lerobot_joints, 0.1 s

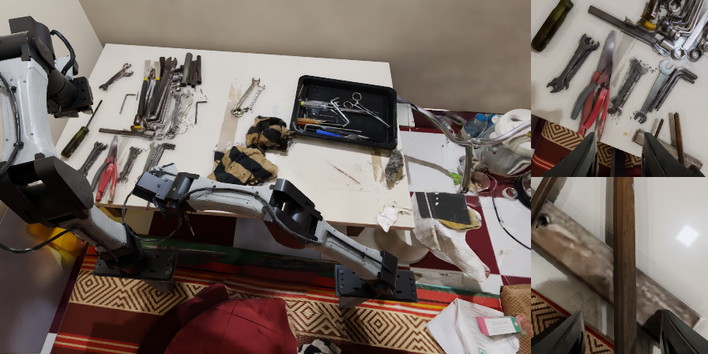R joints 77 148 132 -50 19 41, 183 241 30, 40 29 -87, 54 -84 -3, 49. L joints 23 89 102 -84 0 0, 292 443 269, 30 12 -95, 39 -92 0, 31. Camera -183 -30 863, 49 2 -87, 8 -100 2
{"right_j1.pos": 77.2, "right_j2.pos": 148.4, "right_j3.pos": 131.7, "right_j4.pos": -50.3, "right_j5.pos": 19.2, "right_j6.pos": 41.3, "right_grip.pos": 50, "left_j1.pos": 23.2, "left_j2.pos": 88.7, "left_j3.pos": 101.9, "left_j4.pos": -84.3, "left_j5.pos": 0.3, "left_j6.pos": 0.1, "left_grip.pos": 31}

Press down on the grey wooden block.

{"right_j1.pos": 77.2, "right_j2.pos": 148.4, "right_j3.pos": 135.0, "right_j4.pos": -54.0, "right_j5.pos": 19.8, "right_j6.pos": 41.2, "right_grip.pos": 50, "left_j1.pos": 23.2, "left_j2.pos": 88.7, "left_j3.pos": 101.9, "left_j4.pos": -84.3, "left_j5.pos": 0.3, "left_j6.pos": 0.1, "left_grip.pos": 32}
